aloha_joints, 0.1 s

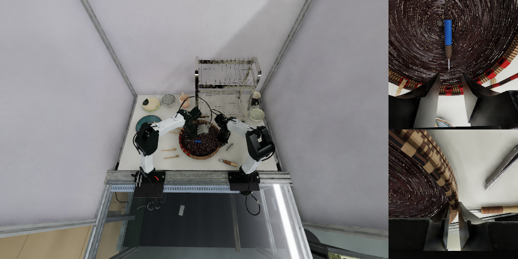R joints 26 97 59 -52 0 52, 218 -168 46, -1 0 -100, -44 -90 0, 14. L joints -44 110 87 -57 14 49, 264 37 97, -4 -30 -95, -100 6 2, 36. Camera -190 -4 979, 50 2 -87, 1 -100 -2
[-0.762, 1.911, 1.511, -0.993, 0.240, 0.847, 0.40, 0.451, 1.693, 1.022, -0.908, -0.006, 0.910, 0.15]

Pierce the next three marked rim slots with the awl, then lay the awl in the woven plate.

[-0.798, 1.954, 1.532, -0.939, 0.259, 0.814, 0.41, 0.449, 1.696, 1.016, -0.930, 0.018, 0.917, 0.00]
